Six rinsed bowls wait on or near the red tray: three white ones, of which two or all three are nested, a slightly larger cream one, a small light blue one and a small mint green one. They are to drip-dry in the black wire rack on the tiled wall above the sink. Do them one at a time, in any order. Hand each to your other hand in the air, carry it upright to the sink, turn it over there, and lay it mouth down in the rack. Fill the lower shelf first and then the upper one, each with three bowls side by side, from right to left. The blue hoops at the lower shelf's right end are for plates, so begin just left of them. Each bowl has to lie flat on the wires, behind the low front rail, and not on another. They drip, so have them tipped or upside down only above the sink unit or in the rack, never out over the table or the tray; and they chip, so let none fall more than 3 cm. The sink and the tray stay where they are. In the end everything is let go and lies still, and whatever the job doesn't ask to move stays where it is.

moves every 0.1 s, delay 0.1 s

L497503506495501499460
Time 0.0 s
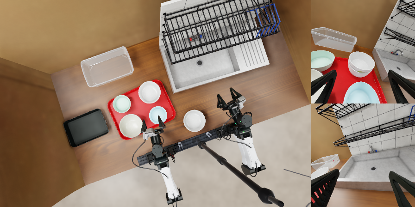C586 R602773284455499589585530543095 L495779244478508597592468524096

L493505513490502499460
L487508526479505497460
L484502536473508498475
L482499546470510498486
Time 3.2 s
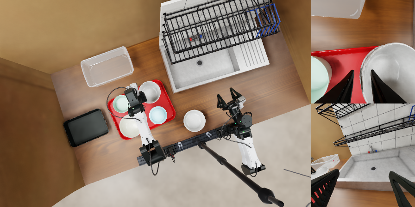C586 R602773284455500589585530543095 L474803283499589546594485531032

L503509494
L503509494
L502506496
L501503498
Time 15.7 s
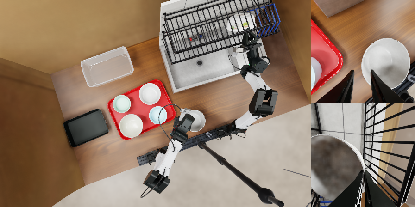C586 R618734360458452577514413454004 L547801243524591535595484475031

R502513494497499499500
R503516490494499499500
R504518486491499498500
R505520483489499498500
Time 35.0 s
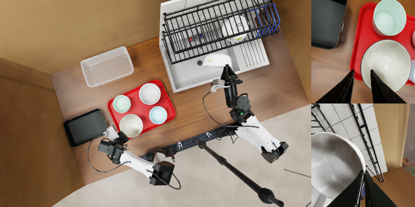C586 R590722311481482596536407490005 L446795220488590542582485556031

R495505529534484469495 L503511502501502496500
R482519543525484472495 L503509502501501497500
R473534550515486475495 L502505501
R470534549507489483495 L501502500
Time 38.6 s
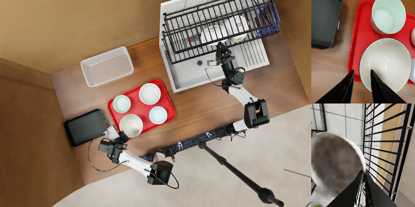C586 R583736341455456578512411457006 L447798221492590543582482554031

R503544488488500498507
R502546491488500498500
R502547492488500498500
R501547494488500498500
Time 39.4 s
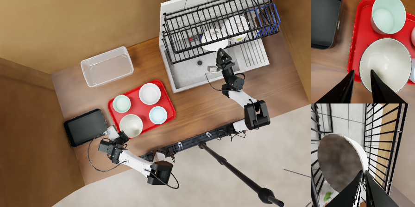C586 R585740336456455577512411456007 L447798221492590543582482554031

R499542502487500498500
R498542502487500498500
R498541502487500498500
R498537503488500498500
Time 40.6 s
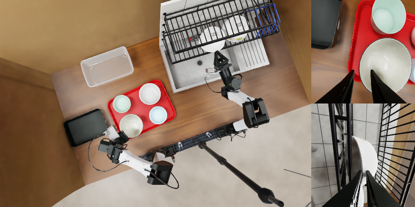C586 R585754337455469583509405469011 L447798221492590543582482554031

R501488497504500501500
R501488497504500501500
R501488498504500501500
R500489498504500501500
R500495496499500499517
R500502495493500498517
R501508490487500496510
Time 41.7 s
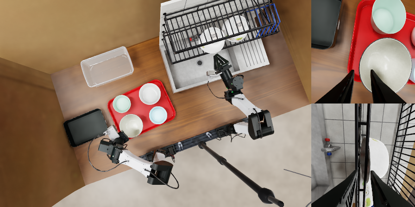C586 R587761333454496589501400497027 L447798221492590543582482554031

R499466491485499496500
R495460503489499497500
R495453506496499499500
R495463503
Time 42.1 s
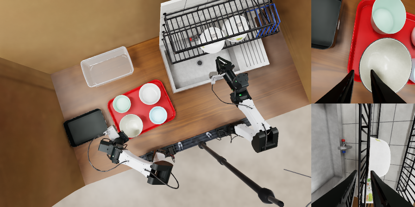C586 R588757329455522586494403522027 L447798221492590543582482554031

R496474501503499501500
R496481500504499501500
R496482500504499501500
R496482499504499501500
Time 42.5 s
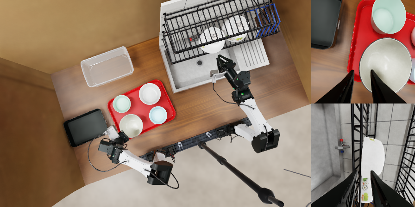C586 R588755330455523586494403522027 L447798221492590543582482554031

R495482499504498501500
R496484499503499501500
R497489499
R498495499
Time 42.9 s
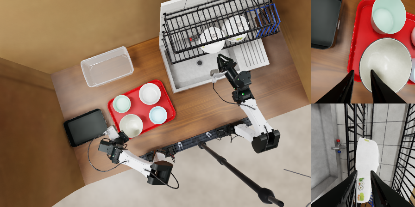C586 R587751330454520587495402519027 L447798221492590543582482554031

hold
hold
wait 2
R498501507 L498508501
R495502514 L497515502
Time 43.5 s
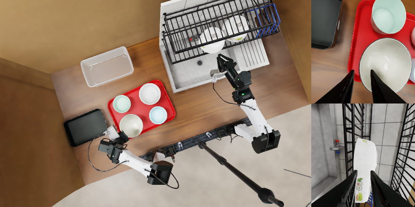C586 R587750330454519587495402519027 L446798221491590543582482554031

R493505522 L499523502
R491511527 L501526502
R491513528 L502523502
R492511528 L502520503
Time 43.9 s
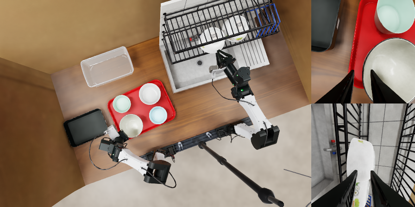C586 R584750337454519587495402519027 L445806221490590543582483554031

R493510525 L502512502
R494511523 L502506501
R496511516 L502502501
R498510510 L501501502
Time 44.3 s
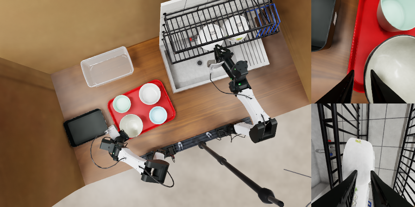C586 R582750343454519587495402519027 L445808221491590543582482554031

R499509506 L501501502
R499508505 L501501501
R499509505 L501502501
R499509505 L501501501
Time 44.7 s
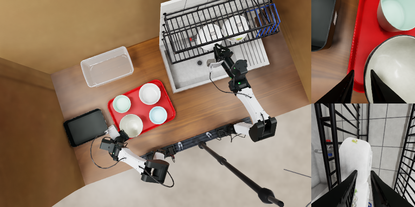C586 R582750343454519587495402518027 L445809221491590543582482555031

R500509504 L501501501
R500506502
R501503501
R501502500
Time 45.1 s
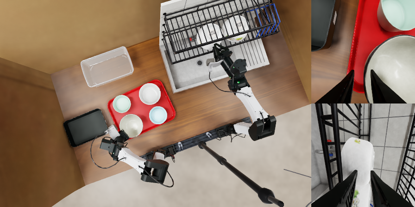C586 R582752344454519587495402519027 L445809221491590543582482555031

R501502500
R501502500
R501502500
hold
R501502500
R501502500
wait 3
R502501491500499500506 L500500500500500500468
R505499481500499500506 L500500500500500500468
R510498459498501501500 L500500500500500500490
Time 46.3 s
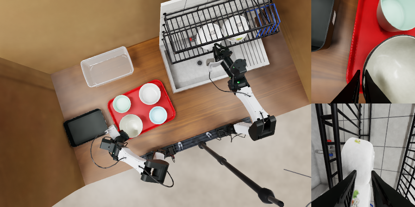C586 R582753344454520587494402520032 L445809222491590543582482554005

R514492440498502502500
R509493430490509507500
R499502429481516511500
R490511445473523515500 L500490500
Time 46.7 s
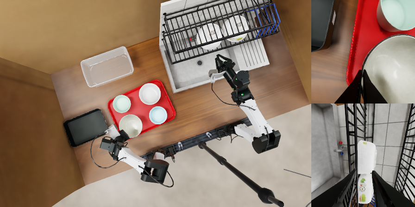C586 R584752325456527585496404528032 L445809222491590543582482554005

R492513464471530517500 L500480500
R491505482471534518500 L502457505
R488492491474536520500 L501435511502500504496
R484491494475537521500 L509424529506503508496
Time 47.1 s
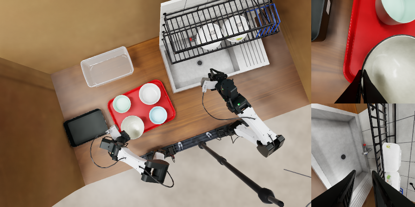C586 R577761309474559576516425564032 L450804220499593536581479555005

R481494493474536522500 L519425542508504509496
R478495492474536522500 L539444553508506506496
R475495491474535523500 L551461557507507503496
R471497490474534523500 L556469557506506501496
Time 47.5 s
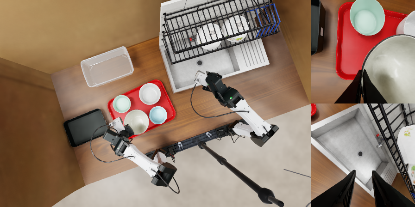C586 R571762306489580559547452574032 L461789235497592539589484544005

R468499487473533523500 L556471556506505500496
R465502484471531523500 L554470557506504501496
R463503482469530524500 L552467559507503501496
R464503481470528522500 L552467562508503501496
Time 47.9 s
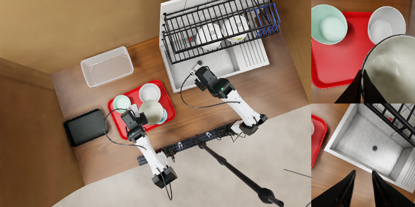C586 R562764302491593535575483564032 L483786253503593537594485530005

R466503481471526521500 L552472562507503499496
R474501485477521517500 L553473561506503499496
R480500487482516513500 L554472562506504499496
R489497491489510509500 L549471558507504499496
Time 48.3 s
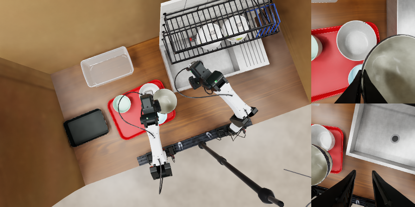C586 R554766298482597515588509546032 L502783272506593537597486519005

R494496494493506506500 L545472552507503498496
R498496496496503503500 L532475538506502498496
R499497497497502502500 L523476528505501498496
R500498498 L511478516505499498496
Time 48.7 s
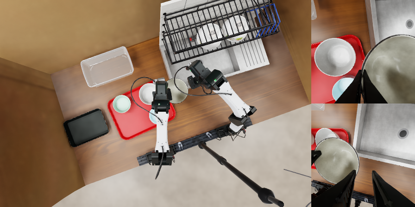C586 R552765297479597512590514542032 L515781285508593536598486513005

R501498498 L505479511506498498496
R501498499 L502479508506498498496
L502479508506499498496
L502479508506499498496
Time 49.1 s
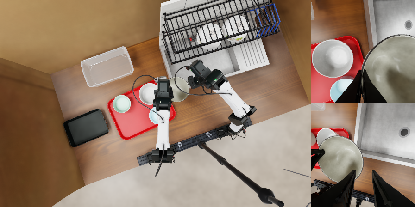C586 R552765297478597510590516541032 L515780286508593536598486514005

L502480508506499498496
L502483506505500498496
L502489502503500499496
L502492501
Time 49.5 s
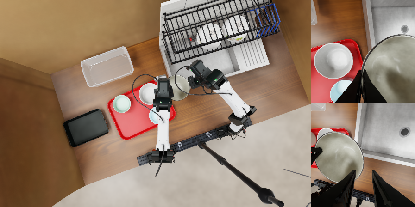C586 R552765296478597510590516540032 L515777288508591540598485514005

L502495500
L502495499
L502496499
L502496499
L501496499
L501497499
L501497499
L500497499
L500497499
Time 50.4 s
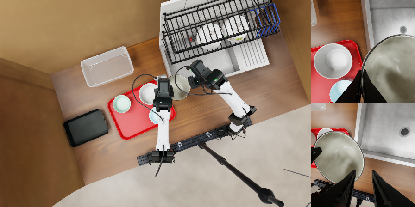C586 R552765296478597510590516540032 L516776288509591540598485514005

L500497500
hold
hold
R498507501500500501500
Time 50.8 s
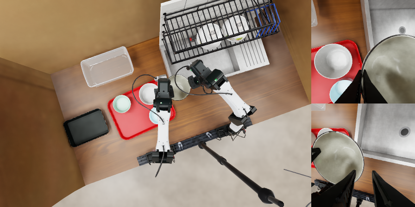C586 R552765296478597510590516540032 L516776288509591541598484514005

R496513501500500502500
R496522500
R499524496498500501500
R499517495
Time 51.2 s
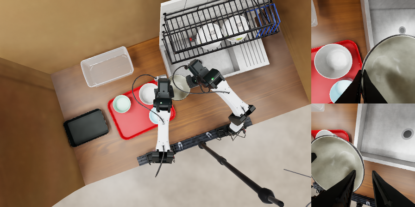C586 R550773299478597510590517540032 L516776288509591541598484514005

R500509494
R502499494501500503500
R503494493501500503500
R503492493
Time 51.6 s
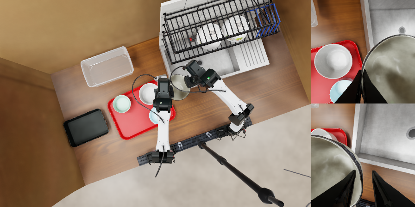C586 R549777299478597509590517540032 L516775288509591541598484514005

R503491494
R503492494
R503493494
R502493495
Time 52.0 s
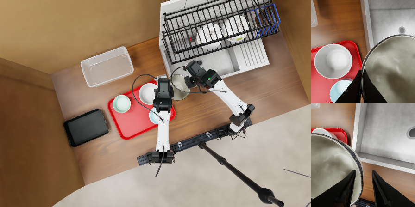C586 R549776298477597509590518540032 L516775288509591541598484514005

R501496497
hold
R500502499
hold
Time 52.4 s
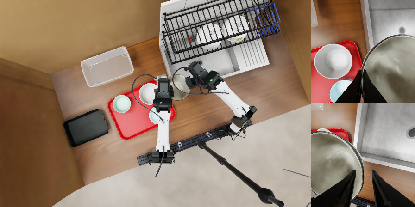C586 R550775297475596510590519540032 L516775288509591541598484514005

hold
hold
R499501500500500500467
R499501500500500500467
R500501500500500500490
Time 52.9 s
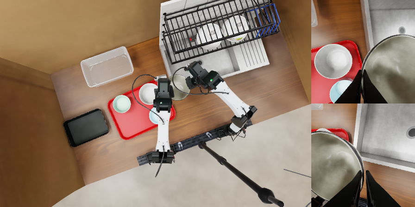C586 R549775297474596509589520541005 L516775288508591541598485514005

R501500501500500499495
R501500501500500499495
R500500501501500499495
hold
hold
R501500502
R501500502
R501500502
R501500502
R501500502
R501500502
R501500502
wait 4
L500501499500500499528
L500501499500500500528
L499502499500500501518
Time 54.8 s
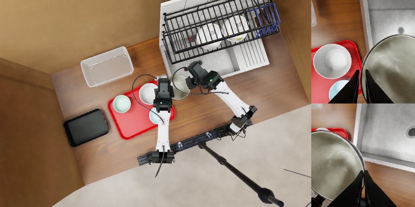C586 R551775299479597513590515540005 L517775288511590541597482514031

R494499496497499504495 L496502500
R493499495496499505495 L496503500
R493499495496499504495 L496503500
R493499495497499504495 L496493498
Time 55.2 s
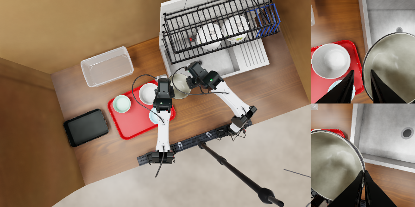C586 R551775298478597512590515540005 L517775288511590542597482514031

R495499496498499503495 L496484495
R497498498 L486469489
R498498499 L477460484
R505495507502499500495 L458480482501499502500
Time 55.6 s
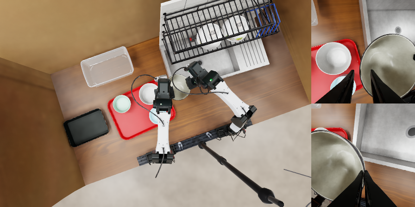C586 R550775297476597509590518540005 L514767285510591540597483515031

R511492514505499499495 L444503482502498501500
R525482529512496495495 L444539486499497501500
R537474541519494492495 L452564491496497500500
R536462540529491487495 L460577493494497499500
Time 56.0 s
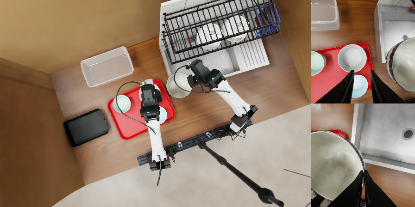C586 R554772303476596514589516542005 L494770282503588547596484523031

R531454532536488482495 L461578492493496498500
R519443518542487480495 L465572492493496498500
R511432504545486480495 L469570492493497497500
R509432493545487479495 L479560491492499497500
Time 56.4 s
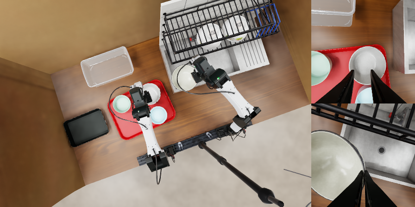C586 R557761312485588545583487554005 L480789282499588548594485530031

R513442490544490476495 L487549491492500497500
R516451493544493474495 L497534493494501497500
R518455493544495472495 L501526494495502497500
R521455490544497472495 L503523493494502496500
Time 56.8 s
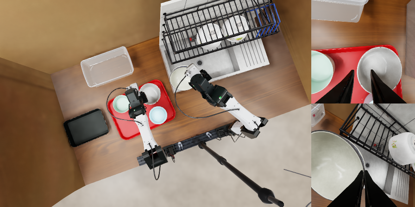C586 R552747308484564575570453554005 L476795281498588547594485532031

R523453488545498472495 L503522493494501496500
R526454485545499472495 L503522493494501497500
R528458483543501470495 L503522494494501497500
R529467481541502467495 L503519494495501497500
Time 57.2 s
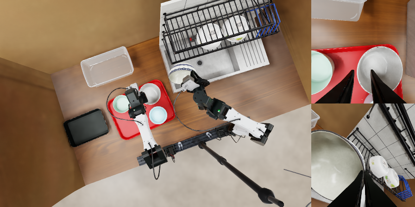C586 R549732304478522595560426531005 L476798281499589545594485532031

R527475480539503465495 L502511496497501498500
R523485481537503463495 L501504498
R516491483536502462495
R508498495535500463495
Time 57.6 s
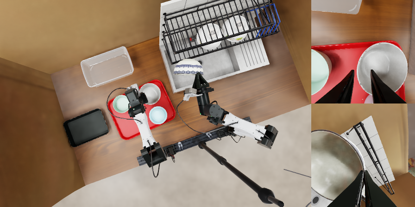C586 R554722299478481596546411493005 L477800280501590543594484532031

R499499505537497464495
R492507523536495468495
R482518534534493469495
R474528540523492474495
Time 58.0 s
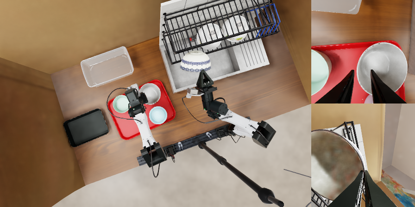C586 R556720307470453583525412459005 L477800280501590543594484532031

R471529539513493481495
R475517535508494490496
R482498532508496498495
R490494531506499501496
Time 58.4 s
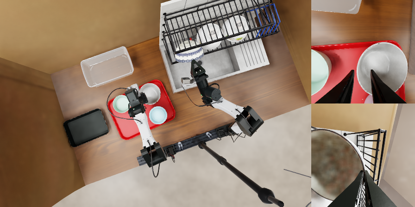C586 R547733321456453576512412454004 L477801280501590543594484532031

R494495531504500502496
R495496530503501503496
R495497531502501503496
R497498528501502502496
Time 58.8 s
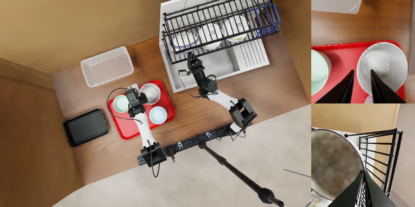C586 R543733332455451574514414451004 L477801280501590543594484532031

R499499525
R501499516
R503499510500502502496
R504499506500503502496
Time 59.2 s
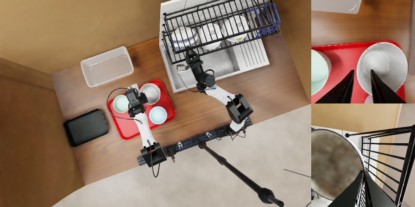C586 R542734336454450574514414451004 L477801280501590543594484532031

R504499506500503502496
R504499505499503502496
R505499505499503502496
R505499504499503502496
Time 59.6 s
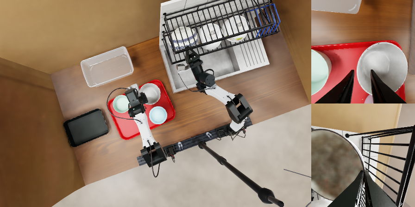C586 R542734337454450574514414451004 L477801280501590543594484532031

R504499504
R504499503
R504499503
R503499502
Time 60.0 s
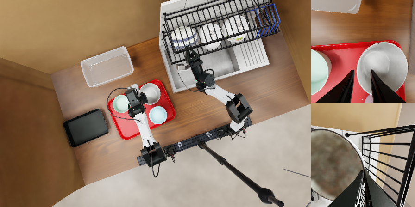C586 R542734337455450574515414451004 L477801280501590543594484532031

R502499501
R502499501
hold
hold
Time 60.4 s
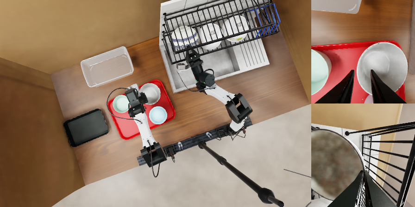C586 R543734338457450575515414451004 L477801280501590543594484532031

hold
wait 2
R501503496501500499508
R502508492
R503513488499500498500
